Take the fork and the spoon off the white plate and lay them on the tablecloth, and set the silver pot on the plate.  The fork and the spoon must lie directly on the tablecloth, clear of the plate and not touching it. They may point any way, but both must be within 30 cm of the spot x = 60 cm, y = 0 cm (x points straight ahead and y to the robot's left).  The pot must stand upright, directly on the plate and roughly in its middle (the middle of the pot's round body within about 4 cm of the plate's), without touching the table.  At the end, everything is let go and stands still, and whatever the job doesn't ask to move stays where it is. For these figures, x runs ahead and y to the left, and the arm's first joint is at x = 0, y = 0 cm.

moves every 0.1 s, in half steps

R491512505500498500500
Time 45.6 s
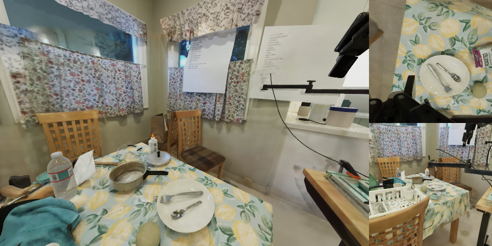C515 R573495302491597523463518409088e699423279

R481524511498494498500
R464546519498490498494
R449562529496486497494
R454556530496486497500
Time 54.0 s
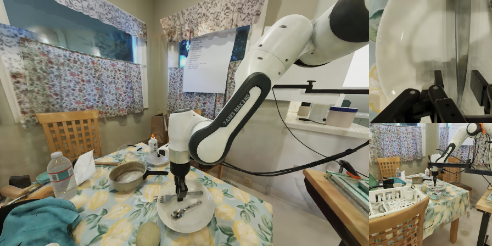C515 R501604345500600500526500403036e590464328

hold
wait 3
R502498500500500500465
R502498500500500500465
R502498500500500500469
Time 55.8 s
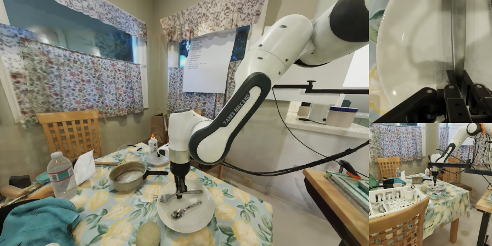C515 R501604345500600500526500403010e590463328

R502444500
R504422498
R508416497
R511418494
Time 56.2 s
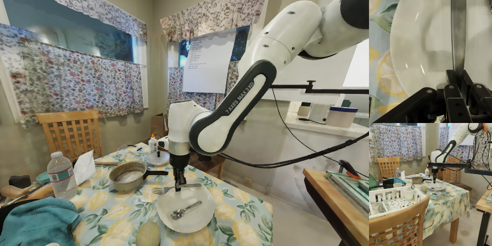C515 R500595346498600502527503404010e592458327

R515442490495502495491
R517468488495502495491
R515488488493502495491
R513498488493502495491
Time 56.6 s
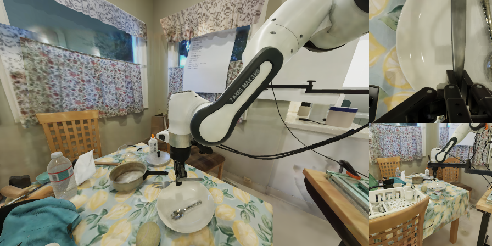C515 R500589346499600503527503404010e594454326

R511498491493502495491
R509496491494502497491
R505496491494502497491
R501496494
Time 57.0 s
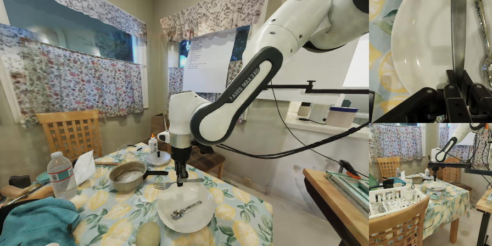C515 R502590345500600501526501403010e595454327

R500496498
R498496500
R496498501
R496500502
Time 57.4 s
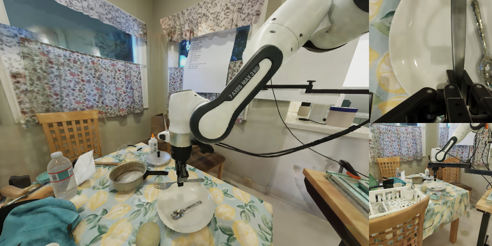C515 R502589345501600500526499403010e595453327

R496502502
R496502502
R496502502
hold
R498504500
R498504500
R498504500
R515504494500498500491
R533504488500496500491
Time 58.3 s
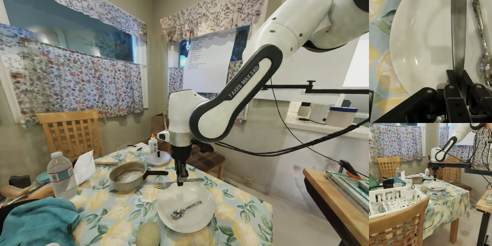C515 R502589345501600499526499404010e595453327

R562504478500492500491
R583500469502490502491
R589492468502488504491
R599486467502488504491
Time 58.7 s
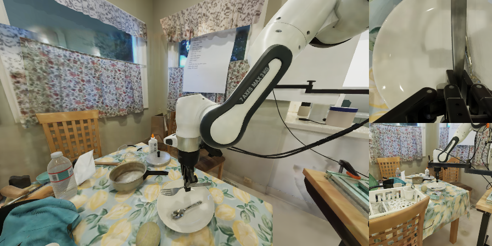C515 R511591341502600498530498405010e597450326

R605482468502486504491
R609480468505486505491
R589482474505488505491
R591482472505486505491
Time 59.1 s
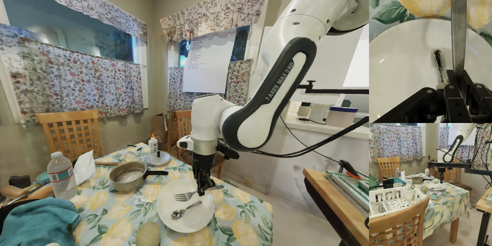C515 R523591337502600498535497406010e602443325

R593482470505486505491
R601482467505484505491
R583482473505486505491
R585482473503486506491
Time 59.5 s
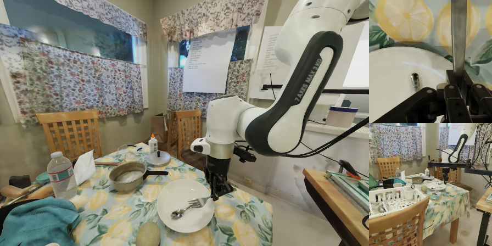C515 R533591333503600499539498408010e606438323

R589482472503486506491
R599482469503486506491
R581482473503488506491
R581494473503486506491
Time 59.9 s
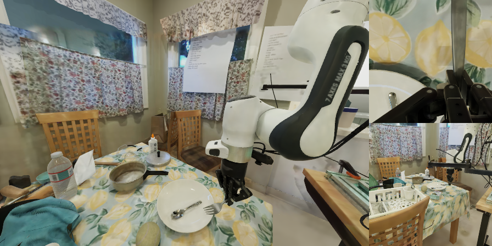C515 R546591328503600498544497410010e610433322

R581506473503486506491
R568508479503488506491
R551526485503492506491
R531536490505494505491
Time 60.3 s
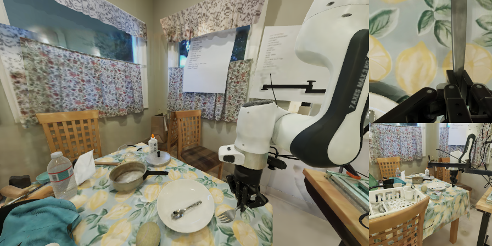C515 R555594326503600499549497413010e611433322

R517540492505496505491
R509546489503498506491
R502546488501500506491
R497540490501502506491
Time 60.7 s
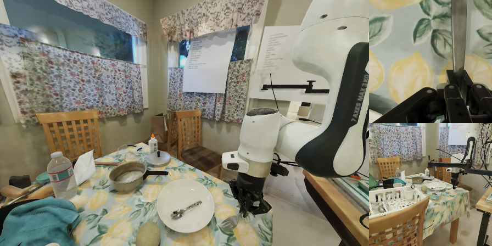C515 R558600325503600499551498414010e607436321

R493534495503502506491
R491528495503502506491
R489526493503502506491
R491524493501502506491
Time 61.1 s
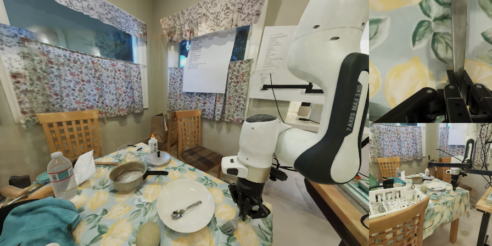C515 R558604325503600499551498414010e604438321

R491518493501502506491
R493516495501502506491
R493512495503502506491
R493508495503502506491
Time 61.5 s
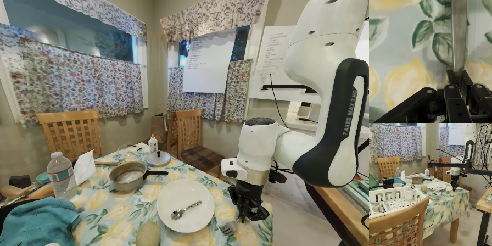C515 R558606326503600499551498414010e602440322

R493506493
R493504491
R493504493
R493504493
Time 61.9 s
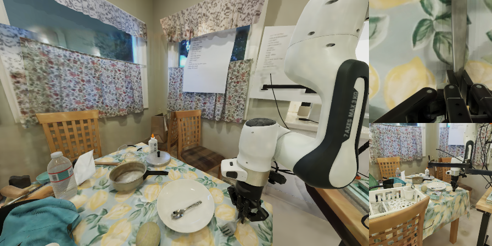C515 R557606325502600500551499414010e602441321

R497504492
R499504494500502502527
R499502496500502500527
R500500500500502500525
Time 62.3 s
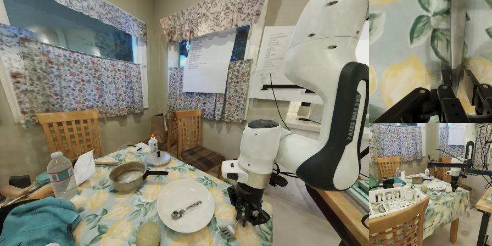C515 R557607324500600500550500413025e601441320

R500498502500500500516
R500498502500500500507
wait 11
R500484500
R500468500
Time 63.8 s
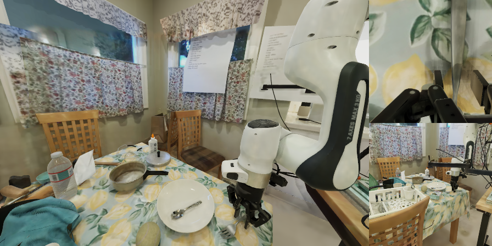C515 R556607325500600500550500413036e602441321

R498438500
R498412500
R479410507
R459418511
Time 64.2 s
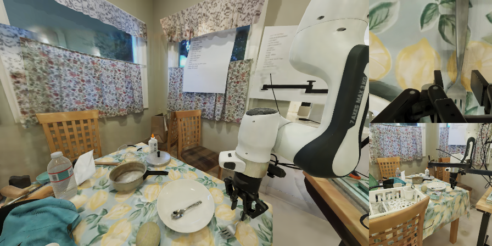C515 R552597326499600501549501413036e607436321

R451438512
R435464512
R423484512498496496500
R419498511496496497500
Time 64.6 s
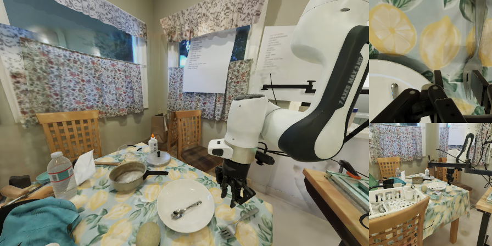C515 R542590329498600503549503413036e610433321

R411508512493496495500
R407514510493498495500
R407518510493498495500
R404520508494498497500
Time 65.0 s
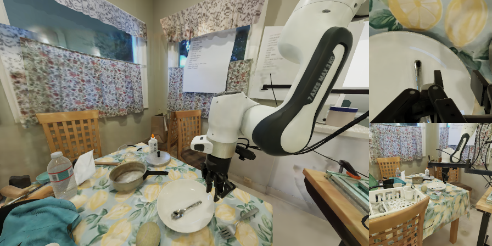C515 R531588332499600503549504413036e607436323

R406522506494496497500
R412524503491496495500
R431522497491496495500
R443532493491498495500
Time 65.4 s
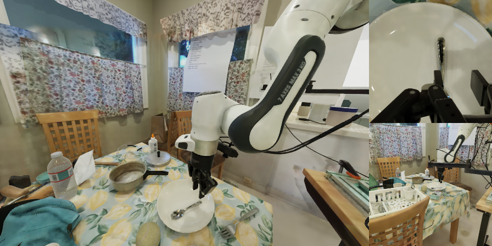C515 R518589336499600503550503413036e602443325

R454538490493498495500
R462540489493496495500
R468538486494496497500
R472534487494496497500
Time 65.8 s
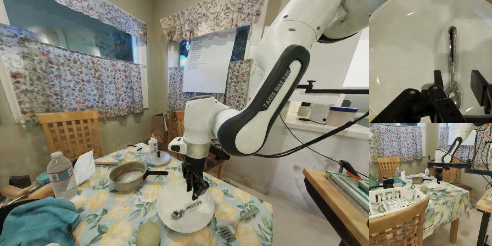C515 R513593336499600502549503413036e599448326

R480528486496496497500
R486528486495496495500
R492528485495496495500
R494530487495496495500
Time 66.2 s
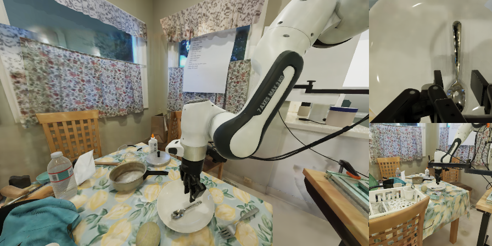C515 R511595336499600502549502413036e597450327

R496532486496496497500
R496526488496496497500
R496522488498496496500
R496516488498496496500
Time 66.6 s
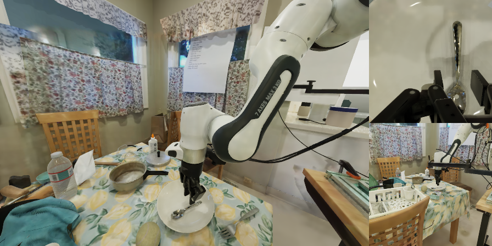C515 R511597336499600501549502413036e596452327

R496514488498496496500
R498512488498496496500
R498512488498496496500
R499512490
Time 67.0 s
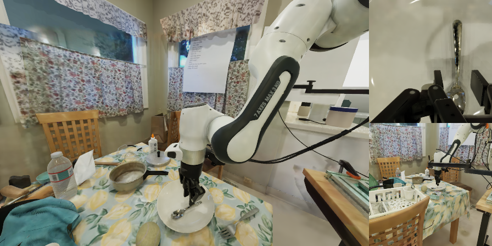C515 R511598336500600501550501413036e595453327

R499508492
R499504496
hold
hold
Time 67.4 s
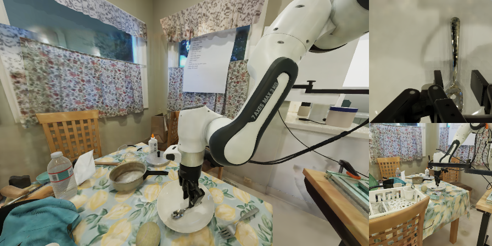C515 R510599335501600500551500414036e594454326

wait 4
R502506500
R502516498500498500500
R502526498
R502536498
R498538498
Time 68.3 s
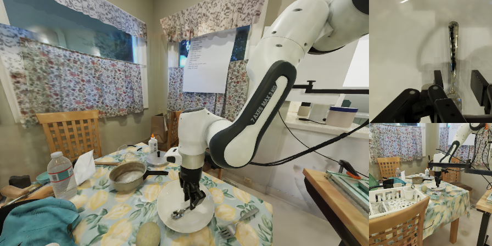C515 R512602334502600500551499414036e594455327

R494538499
R490530501
R486522502501496506500
R486514502501496506500
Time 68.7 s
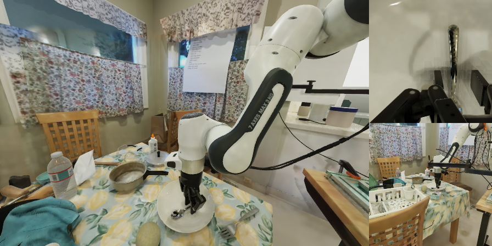C515 R512606334503600499551498414036e592458327

R486508502501498506500
R488506502501498506500
R488506502501498506500
R490506501501498506500
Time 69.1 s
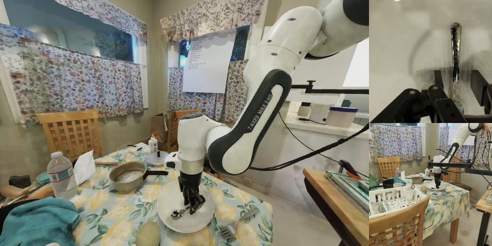C515 R512606334502600499552498414036e592458327

R492508503
R496506502502500504464
R499504504502500502464
R498502502502500502468
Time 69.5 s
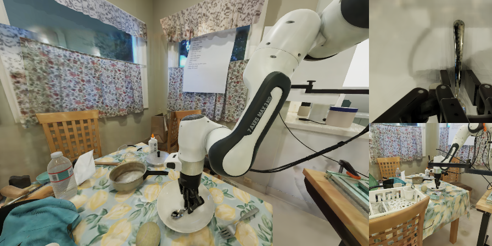C515 R511607334501600499552499414019e592459327

R498500502502498500477
R500500502502500500486
R500500500502500500494
R500500500502500500494
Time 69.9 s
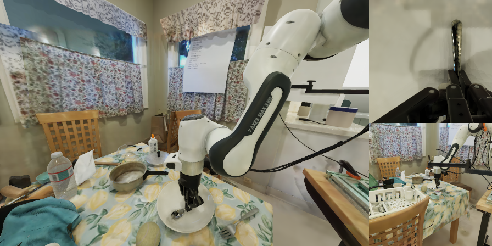C515 R511607334500600500553500415006e592459327

R500500500500502500494
hold
hold
hold
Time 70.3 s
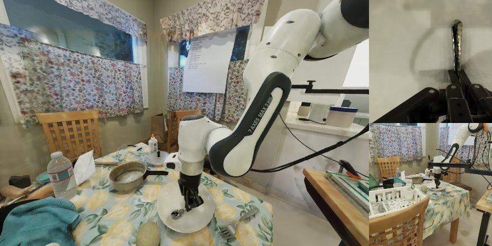C515 R511607334500600500553500415006e592459327

hold
R502488500
R502476500
R502454500
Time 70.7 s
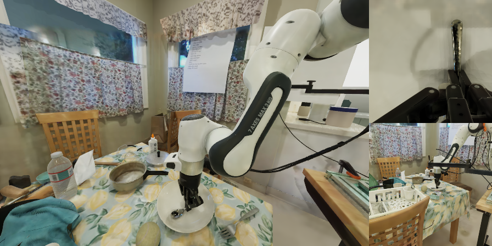C515 R510607335500600500552500415006e592458327

R502430500
R506412497
R513400494
R523404493
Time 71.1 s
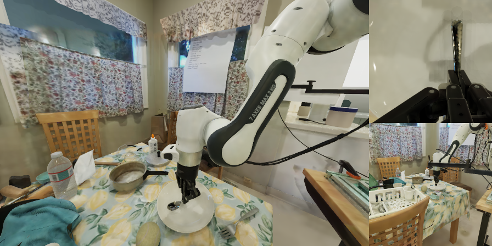C515 R507598336498600502552502415006e594454326

R529414490497500494494
R531440490495500495494
R531460488495500495494
R531476488493502495494
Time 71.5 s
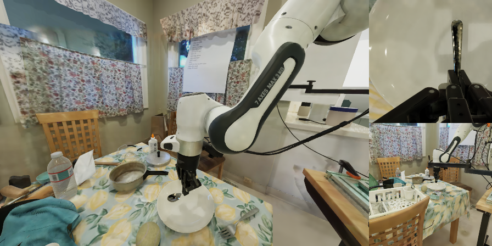C515 R507590336498600503553503415006e597449325

R528484486493502495494
R526486486493502495494
R523484487493502495494
R519484491496500497494
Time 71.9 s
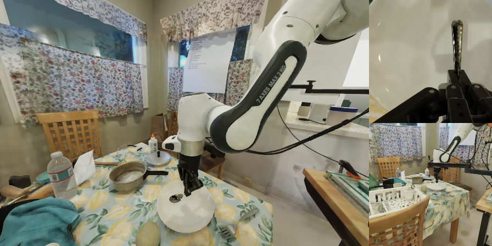C515 R509590335500600501551501414006e598448326

R513484494
R508490499
R504496499
hold
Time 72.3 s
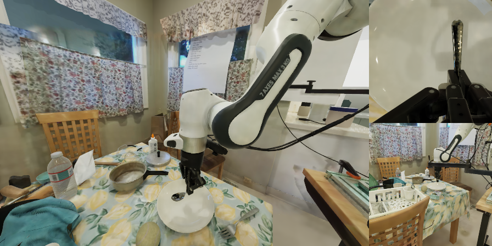C515 R511588334500600500552500414006e599446325

R498504500
R496506501
R496504501
R496504501
R496504501
R496504501
R496504501
R496504501
R492504517500502500494
R488504534500506500494
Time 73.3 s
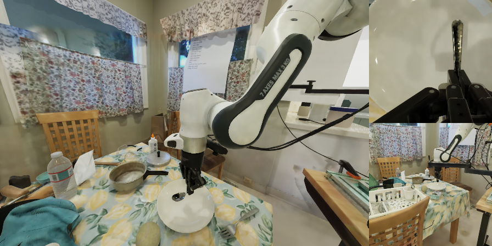C515 R511588335500600500552500415006e599446326

R482504563500510500494
R477504586500512500494
R475506586500510500494
R473508590500512500494
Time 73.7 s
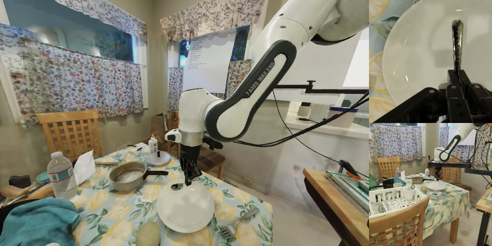C515 R509587346500600500547500412006e600448329

R471508588500512498495
R470508593500512498495
R473508570500510498495
R471508572500510500495
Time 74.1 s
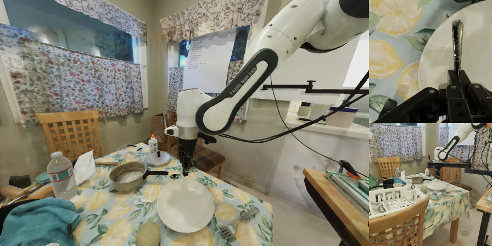C515 R507587358500600500542500409006e599452333

R472508576500510498495
R469508589502512498494
R473508572502510498495
R472510576500510500494
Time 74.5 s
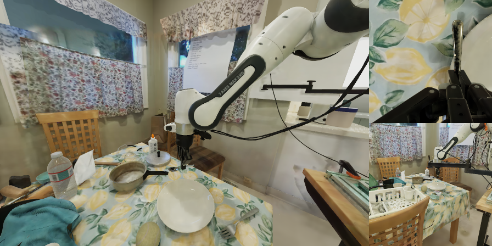C515 R504587369500600500537500407006e598457337

R472510580500512500494
R469510591500512500495
R470528593502512500495
R469546589502512500495
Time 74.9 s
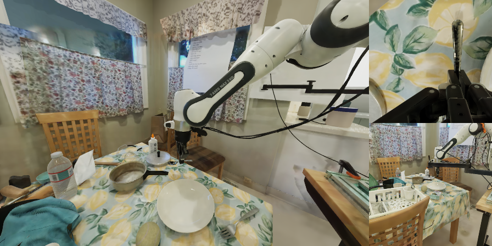C515 R502588380500600500531500405006e597464340

R474568562500508498495
R479578539
R481574521
R483562512
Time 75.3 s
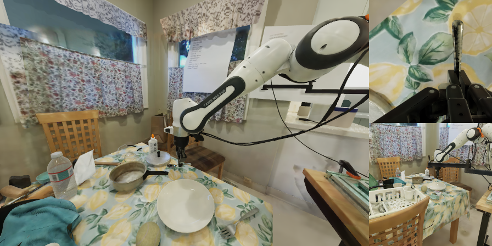C515 R501598386500600498528498404006e595474343

R485548510
R485536508
R485528508
R487524506
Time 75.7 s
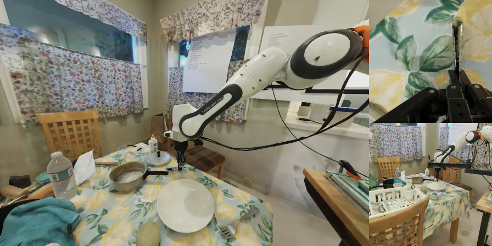C515 R500603386501600498528498404006e594479343

R489524506
R489524506
R489520507
R489516507
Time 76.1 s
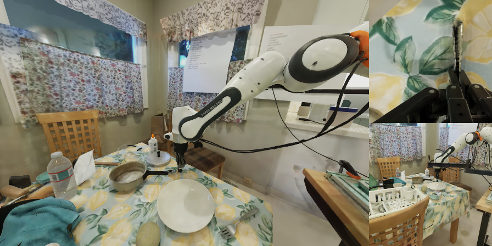C515 R500606386501600497528497404006e593481343

R489512507506500501495
R491510507506500501495
R491508507506500501495
R491508507506500501494
R489508507506500501495
R489508507506500501495
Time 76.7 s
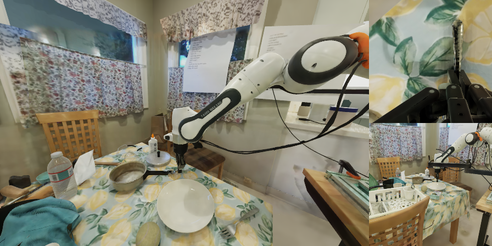C515 R500607386501600498528498404006e593482343

R491508505
R493506505504500499531
R494502503502500500531
R499500504502502500527
